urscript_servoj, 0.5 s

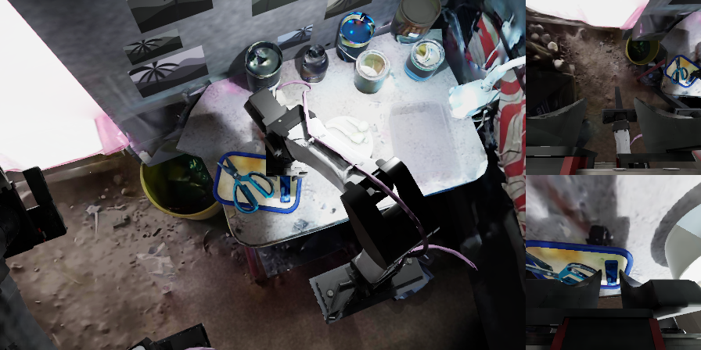R joints 15 99 59 -47 3 37, 264 -149 23, 8 -4 -100, -38 -93 0, 32. L joints 11 85 111 -87 5 11, 273 276 311, 49 0 -87, -1 -100 -1, 87. Camera 48 -14 1051, 22 -9 -97, -37 -93 0
servoj([0.2533, 1.7295, 1.0355, -0.8132, 0.0539, 0.6389]) # right
rq_move(161) # right
servoj([0.1929, 1.4774, 1.9314, -1.5233, 0.0929, 0.1871]) # left
rq_move(0) # left

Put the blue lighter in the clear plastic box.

servoj([0.2537, 1.7376, 1.0236, -0.7967, 0.0538, 0.6390]) # right
rq_move(174) # right
